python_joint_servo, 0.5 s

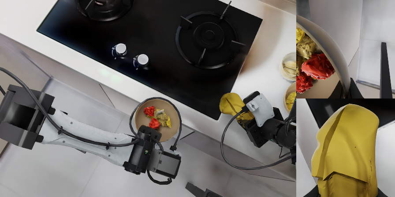R joints 9 78 53 -47 -24 -51, 272 -202 117, 23 44 -87, 89 -45 1, 35. L joints -82 96 59 -51 -20 7, 97 36 51, 34 3 -94, -94 -2 -34, 5. Camera 44 10 813, 22 11 -97, 44 -90 0
right.servo_j([0.149, 1.353, 0.925, -0.814, -0.412, -0.889])
right.gripper.move(0.035)
left.servo_j([-1.431, 1.680, 1.028, -0.898, -0.350, 0.125])
left.gripper.move(0.005)

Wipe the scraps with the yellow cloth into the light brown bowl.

right.servo_j([-0.026, 1.434, 0.961, -0.848, -0.454, -1.025])
right.gripper.move(0.031)
left.servo_j([-1.166, 1.688, 1.115, -0.870, -0.309, 0.437])
left.gripper.move(0.001)
